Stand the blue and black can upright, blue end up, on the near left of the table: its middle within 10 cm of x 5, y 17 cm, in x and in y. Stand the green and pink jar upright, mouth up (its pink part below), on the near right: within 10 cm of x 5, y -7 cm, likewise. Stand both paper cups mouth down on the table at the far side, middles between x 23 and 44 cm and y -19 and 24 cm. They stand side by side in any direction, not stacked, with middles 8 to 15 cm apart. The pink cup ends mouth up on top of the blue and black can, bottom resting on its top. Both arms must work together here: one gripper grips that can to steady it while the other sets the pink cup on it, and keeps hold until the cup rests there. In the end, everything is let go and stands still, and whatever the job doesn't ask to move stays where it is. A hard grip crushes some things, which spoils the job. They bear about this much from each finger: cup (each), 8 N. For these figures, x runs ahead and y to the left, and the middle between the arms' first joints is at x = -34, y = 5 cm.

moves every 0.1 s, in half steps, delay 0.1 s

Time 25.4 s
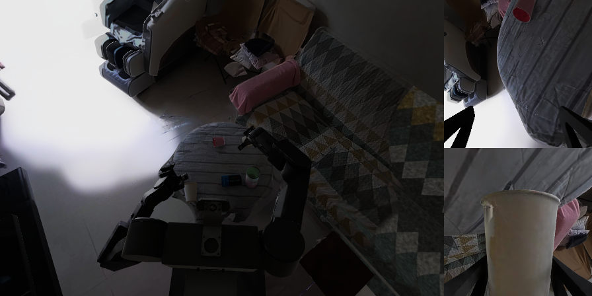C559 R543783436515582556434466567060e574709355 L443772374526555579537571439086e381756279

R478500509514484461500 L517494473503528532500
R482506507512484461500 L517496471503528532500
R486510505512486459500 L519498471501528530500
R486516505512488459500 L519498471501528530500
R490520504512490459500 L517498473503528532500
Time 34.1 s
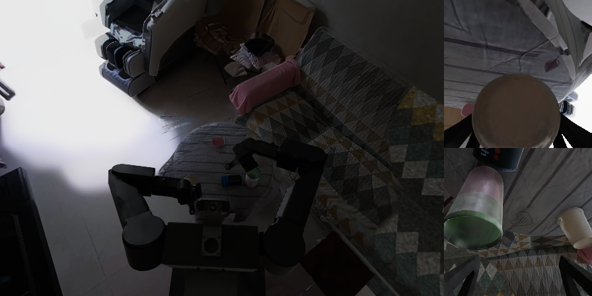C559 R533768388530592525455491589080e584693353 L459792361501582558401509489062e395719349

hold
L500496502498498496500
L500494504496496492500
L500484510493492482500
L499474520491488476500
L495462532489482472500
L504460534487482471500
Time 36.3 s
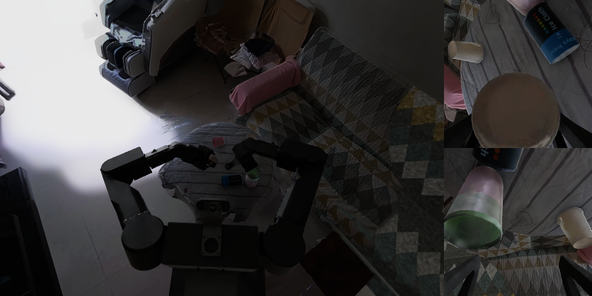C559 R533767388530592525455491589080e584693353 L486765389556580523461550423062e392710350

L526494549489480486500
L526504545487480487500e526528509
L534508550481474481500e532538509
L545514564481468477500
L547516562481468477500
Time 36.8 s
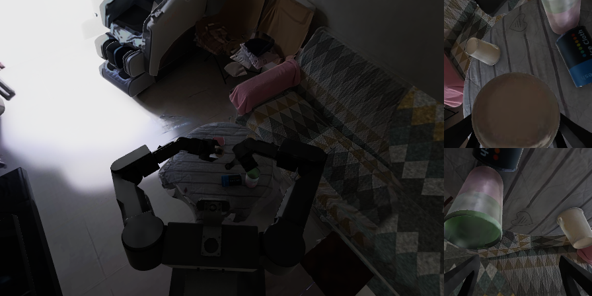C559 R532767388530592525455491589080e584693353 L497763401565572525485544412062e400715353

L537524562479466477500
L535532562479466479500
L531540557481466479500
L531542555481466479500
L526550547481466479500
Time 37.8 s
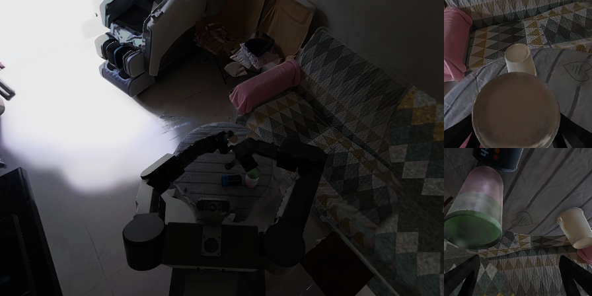C559 R532767388530592525455491589080e584693353 L515777424570552549549514414062e423736353

L503564522489466482500
L501564516489468482500
L496546508492480490500
L494542504494488496500
L490534510498490496500
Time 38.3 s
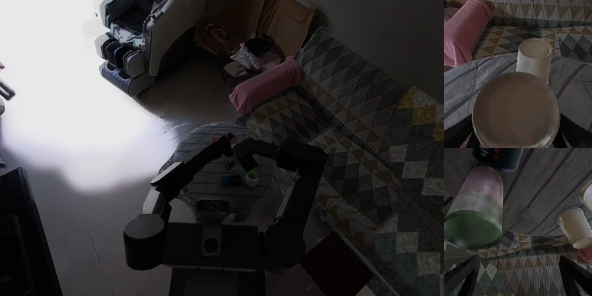C559 R532767388530592525455491589080e584693353 L517787428566546560566503425062e431744349

L492538506496492498500
L492540500494494500500
L490534500e512514489
L490530502e510512492
L492530500
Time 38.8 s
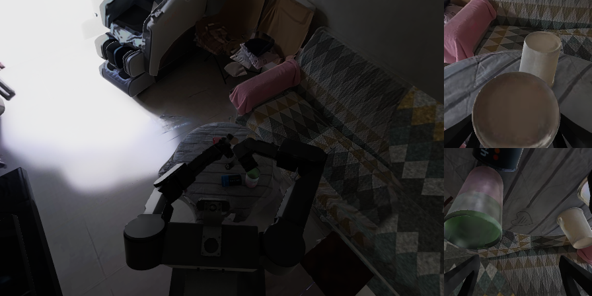C559 R532767388530592525455491589080e584693353 L517792429565545561568501427062e433745348

L492530500
L492530500
L492528498
L492522498
L492518498
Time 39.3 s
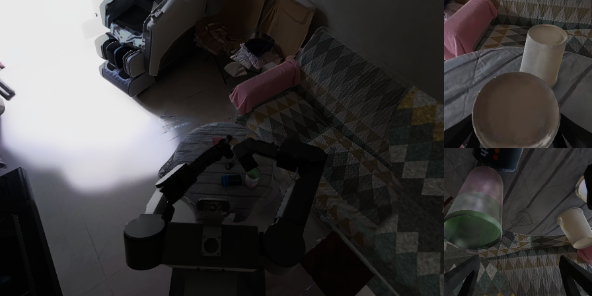C559 R532767388530592525455491589080e584693353 L517795429565546561569501427062e435746348

L494516498
L494514498
L496512498
L496512496
L496512496
L498508498
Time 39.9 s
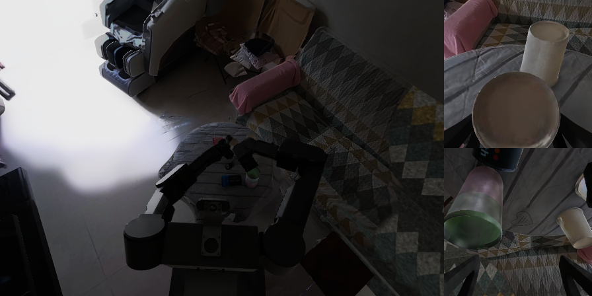C559 R532767388530592525455491589080e584693353 L517796429564546561569501427062e435746348

L496504500
hold
hold
hold
L500500500502500500522
L500500500502500500522
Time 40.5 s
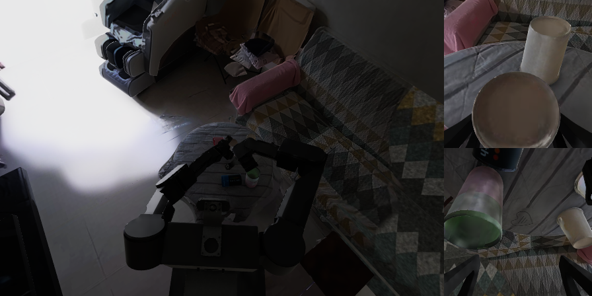C559 R532767388530592525455491589080e584693353 L516796429564546561569501428071e435746348

L500500500500500500513
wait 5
L500500498
Re488468507 L494492492
Re484456509 L485484487
R508498500502496494500 L475468477
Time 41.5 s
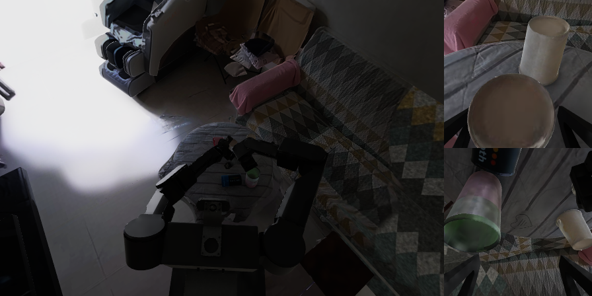C559 R534766389531592525457490590080e583691354 L517796427564547561568501427083e432747347

R492508490 L461460476
R485512487496504506507e482472509 L461448472
R481508487497510512507e482464507 L466444467
R475502485495516514500 L471444475504506502495
R461506482493524524500 L471452483504508510495
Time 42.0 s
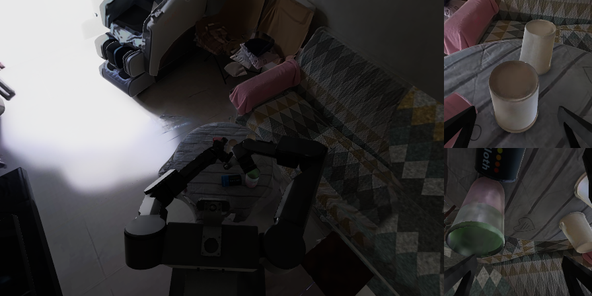C559 R529768386525595520464490593087e581687355 L508788420563549560568502427081e420748343

R451526480491522526500 L470462499505512518500
R445542472487520527500e484524507 L472466509507516524500
R457538480489516519500e480514509 L475468519509514524500
R465540488489512513500 L475472523509512522500
R471556487487514515500 L473484519505514524500
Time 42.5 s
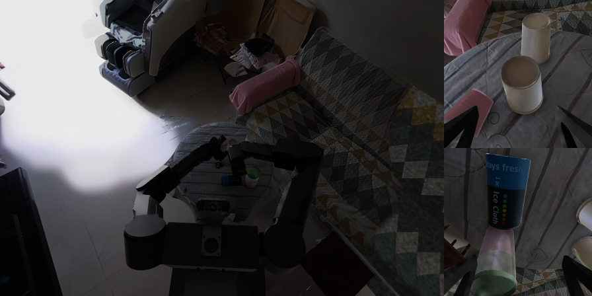C559 R516775380508599508480494598087e579693356 L503783419560558554558514420078e414742346

R473566485485516515500 L467486524505512524500
R477562489487514513500 L456490538507512530500
R480552499490512510500 L452498540508514534500
R490536506494508506500 L460500536505508526500
R499514512500506502500 L460502536505508526500
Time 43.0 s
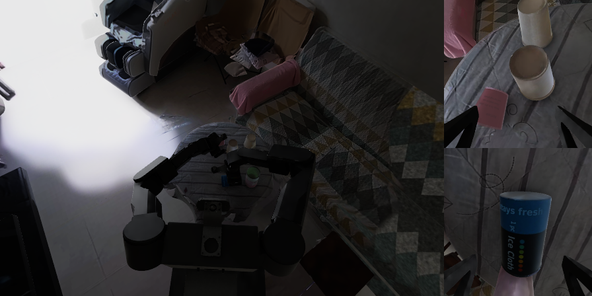C559 R510789374498600495488505599087e575702356 L498781424554569549542528414078e414733352

R503500518502506502500 L461510530503514530500
R501498516 L465504532503508524500
R501498516 L471500533505506522500e513474517
R501498514 L483506521505510522500
R501496514 L491504518503508518500
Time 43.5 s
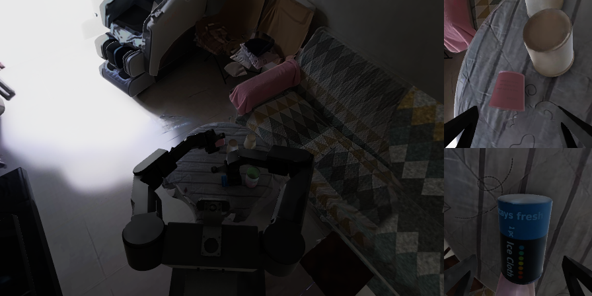C559 R510790375498600494489505599087e575703356 L491785428543578545526537411078e415726356

R502498510 L491498518503508516500
R502500506 L491498522505506512500
R502498504 L493504520505506512500
R502498504 L493508514503506514500
L497500514502502510500
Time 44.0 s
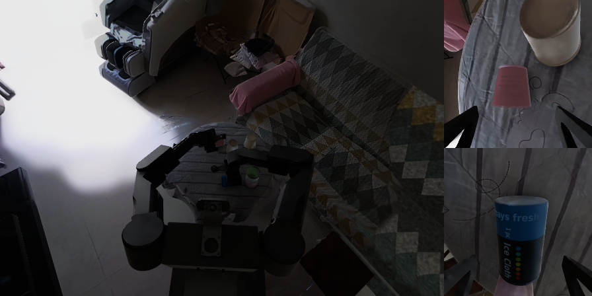C559 R510789376497600495490505599087e575703356 L490788430538582543516541410078e419723358

L497492512
L498490510
L498492508
L496492508
L496492508
L498492508
L498496506
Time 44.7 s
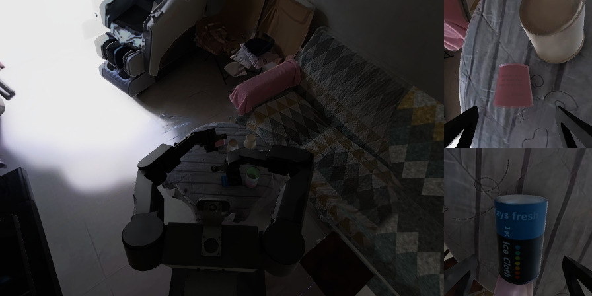C559 R510790376497600495490505599087e575702356 L489787431536582544515542410078e420722359

hold
hold
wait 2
R502514500
R502528498502500498500
R504546496
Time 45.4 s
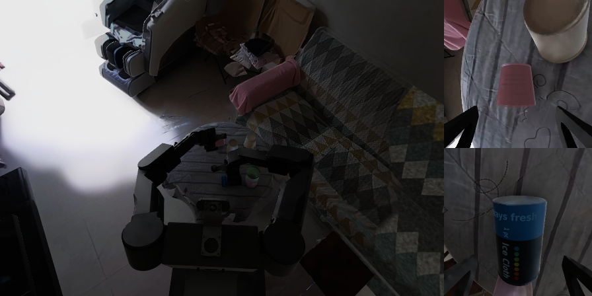C559 R510790377497600497490503599087e574703356 L489787432536582544515542410078e420722359

R501558488
R503560486
R504552490
R504538496500500500495
R504534494500500498495
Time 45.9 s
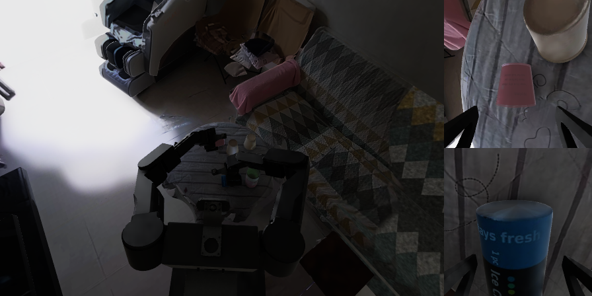C559 R510801377497600497490502599085e571708356 L489787432536582544515542410078e420722359

R504526492498500498495
R500520490498498500495
R500512492498498500495
R504510492498500498495
R502510492498500498495
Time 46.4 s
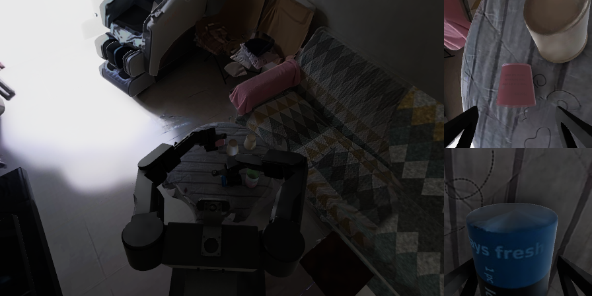C559 R510803377497600497490502600075e570710356 L489787432536582544515542410078e420722359

R502510492498498500495
R502510492498498500495e506514494
R502508494500500498495
R498502498500502502495
R498494504
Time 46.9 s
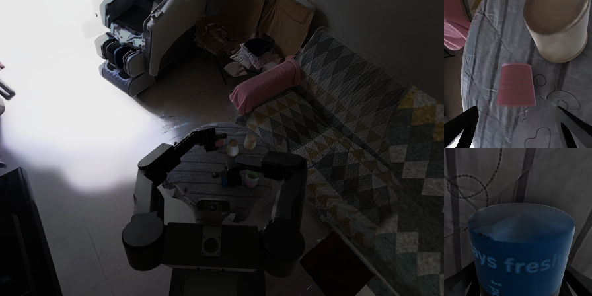C559 R511806375499600496489504599065e570712356 L489787432536582544515542410078e420722359

R498492506502500502495
R500494504502500500495
R500496502500500500495
R502498500500500500509
hold
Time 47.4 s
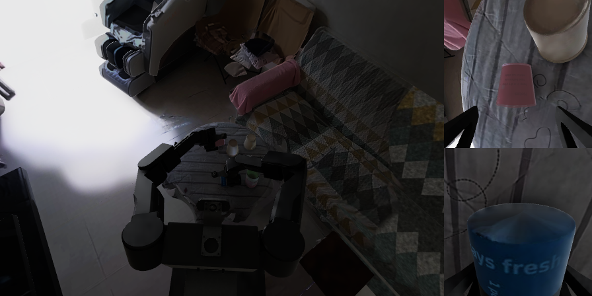C559 R510805375498600496490503599065e571712356 L489787432536582544515542410078e420722359

R498490500
R496478500
R486458495
R482438499
R480434505
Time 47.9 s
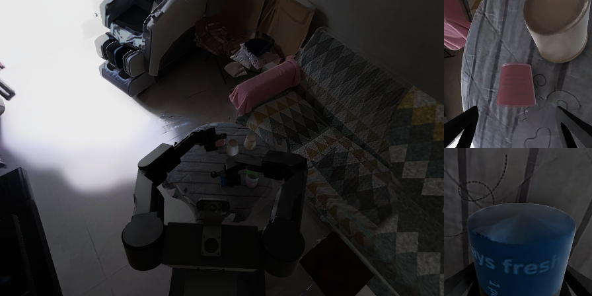C559 R509799374499600495490505599065e571710356 L489787432536582544515542410078e420722359

R482442503
R490468498
R498486498
R502496500
hold
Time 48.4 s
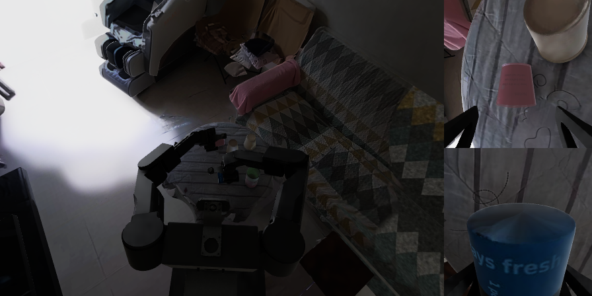C559 R506792375498600496489504599065e572706357 L489787432536582544515542410078e420722359

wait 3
R498494500500502504500
R496492498502502508500
R490486498503506520500
R484484499505506528500
R480482497508508534500
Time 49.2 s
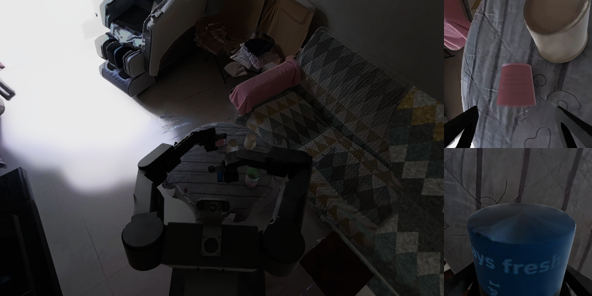C559 R504788376486599500493499600065e577706355 L489787432536582544515542410078e420722359

R473484489506510538500
R467484483504508538500
R465484488506508538500
R459482490506510538500
R459484488504510538500
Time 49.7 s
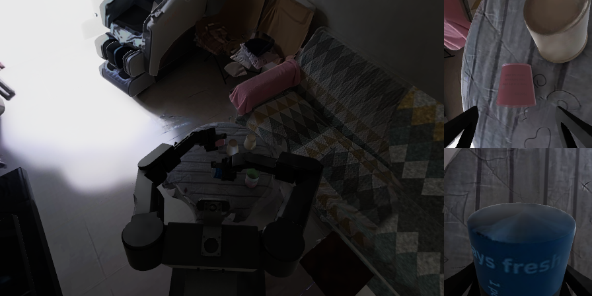C559 R496783376453588509505492600065e586711349 L489787432536582544515542410078e420722359

R457488486506508538500e521554469
R457490488506510538500e515560467
R453494486504510540500
R453496488506508538500
R455500490506510538500
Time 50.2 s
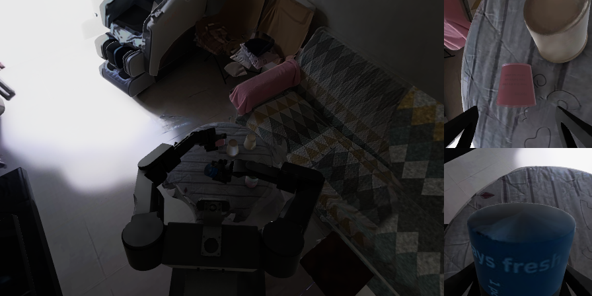C559 R485779376427566520517489598065e589723342 L489787432536582544515542410078e420722359

R455506490504510538500
R453514486504508536500
R454518492506510536500
R454526494504510538500
R460532496504510536500
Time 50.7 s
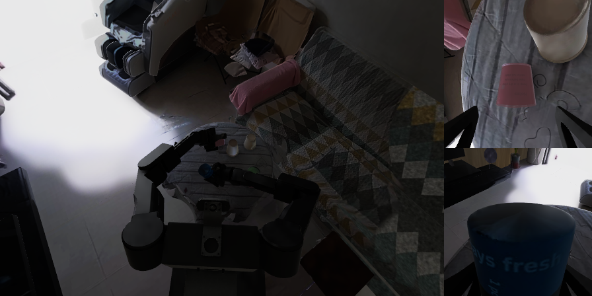C559 R475778374411534530529491595065e587736336 L489787432536582544515542410078e420722359

R468540499504512534500e462576462
R470540499504512536500e458574460
R474546499502512534500
R476552499501510528500
R484550505501508518500
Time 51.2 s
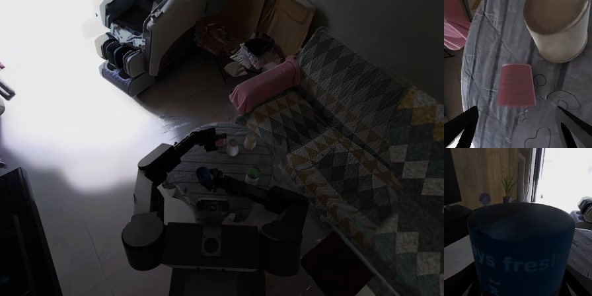C559 R470784374408502539539497592065e580749329 L489787432536582544515542410078e420722359

R488550503498506508500
R492538500
R492532496
R490526494
R488526491
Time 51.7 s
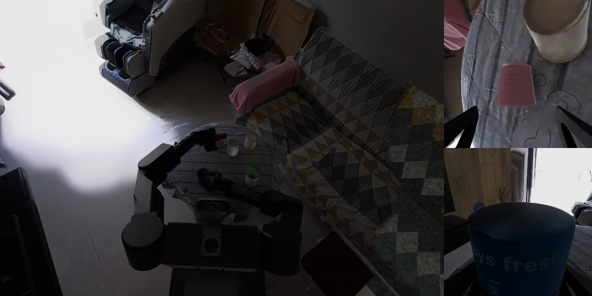C559 R470791376410499543543498590065e576753327 L489787432536582544515542410078e420722359

R485526489
R485528487
R487528487
R487528487
R487522487
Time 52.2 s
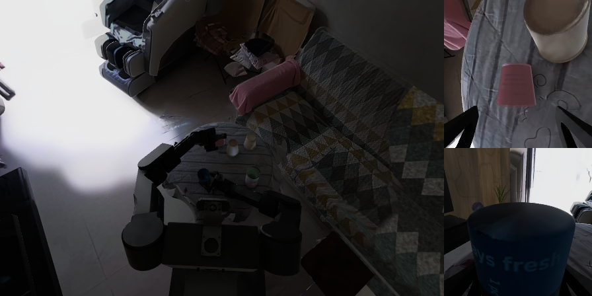C559 R471794377410498543543498590065e574754327 L489787432536582544515542410078e420722359

R485516485
R483512483
R483514483
R487512487
R496508492
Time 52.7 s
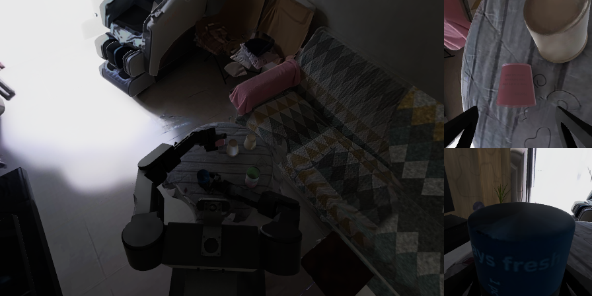C559 R469795375409499542542499591065e573755327 L489787432536582544515542410078e420722359

R500504498
hold
hold
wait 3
L500512506
L503526514
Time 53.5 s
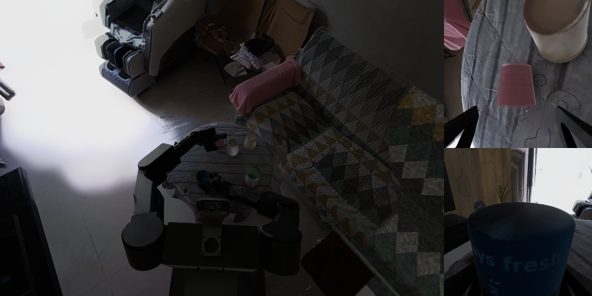C559 R469796375409499542542499591065e572755327 L490788432537582545515542411078e423722360

L501544522
L499554526
L493552526
L489548523
L487536519
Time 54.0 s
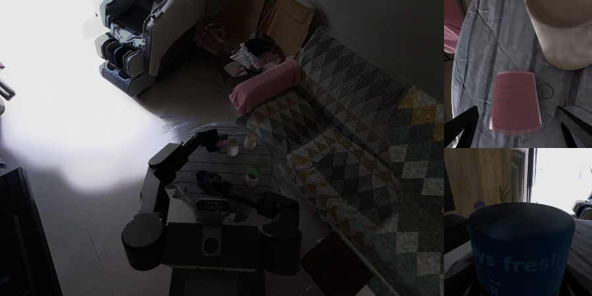C559 R469796375409499542542499591065e572755327 L492798437538581544514542410078e433722362

L489528517
L491518512500498504495
L492512508500498504495
L494506504500500502495
L494502502500500502495
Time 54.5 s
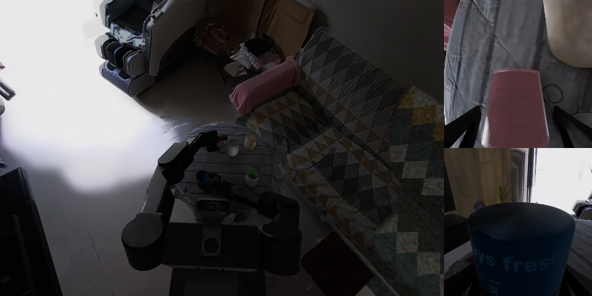C559 R469796375409499542542499591065e572755327 L491803439536582544514542410072e441721362

L498498502500500500495
L500498502500500500495
L498498502500500500495
L500498502500500500495
L502500500500500500495
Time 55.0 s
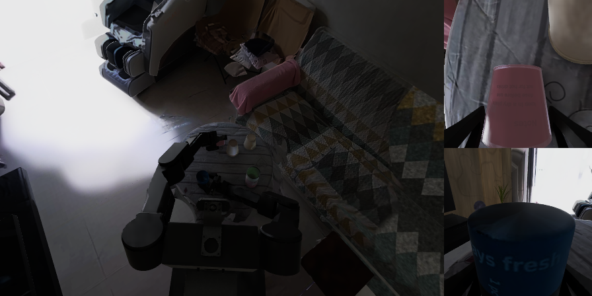C559 R469796375409499542542499591065e572755327 L490803440536582544514542410063e442721362

L500500500500500500495
L500500500500500500495
L500500500500500500495
L500500500500500500509
L500490496
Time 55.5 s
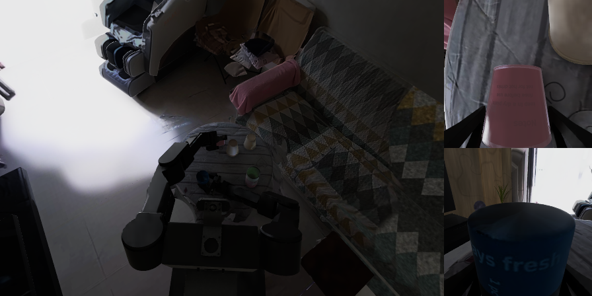C559 R469796375409499542542499591065e572755327 L490803440536582544514542410062e440721362

L500480494
L501456486
L491442484
L499438482502502492500
L509444482500504494500
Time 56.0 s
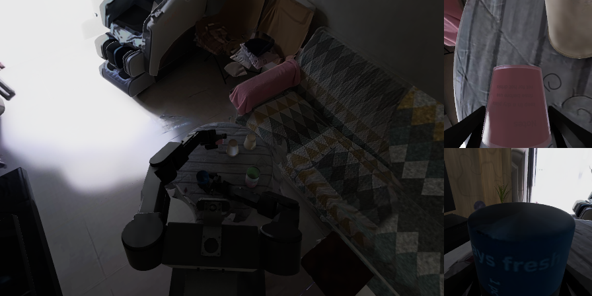C559 R469796375409499542542499591065e572755327 L488794437533583545514542411062e431721362

L515466485500504494500
L508480496502502494500e486506495
L498490502
L492498500
L490502498
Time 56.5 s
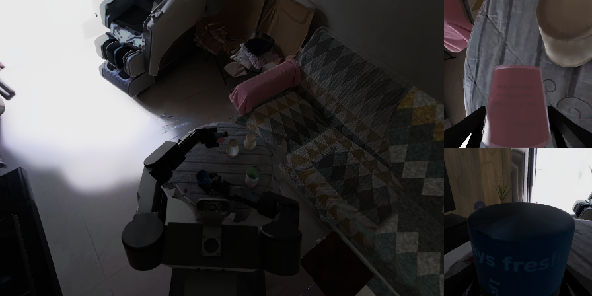C559 R469796375409499542542499591065e572755327 L491789436536582544513543410062e427720361

L490502498
L494502498
L500504496
L504504496
L502504496
